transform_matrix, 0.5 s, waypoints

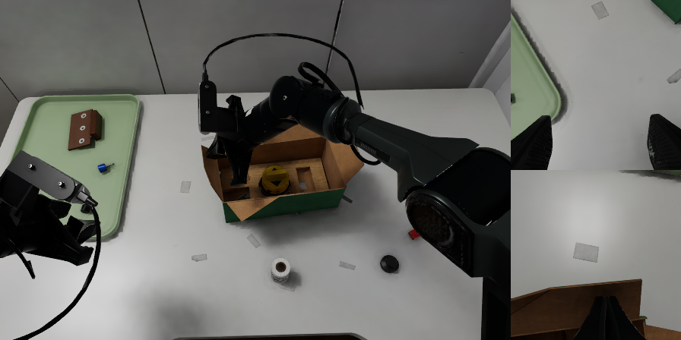R 388 67 133, 12 61 -78, 98 5 19, 0. L 226 248 209, 49 -29 -82, -51 -86 -1, 52. Camera -1 -2 698, 53 -1 -85, -2 -100 0
right matrix: -0.157 0.980 0.123 0.388 0.791 0.050 0.610 0.067 0.592 0.193 -0.783 0.133; gripper: 0.000
left matrix: 0.702 -0.515 0.493 0.226 -0.426 -0.857 -0.289 0.248 0.571 -0.007 -0.821 0.209; gripper: 0.052

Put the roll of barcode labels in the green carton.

right matrix: -0.156 0.979 0.128 0.382 0.786 0.045 0.617 0.073 0.599 0.197 -0.776 0.144
left matrix: 0.700 -0.515 0.495 0.227 -0.426 -0.857 -0.288 0.248 0.572 -0.009 -0.820 0.209
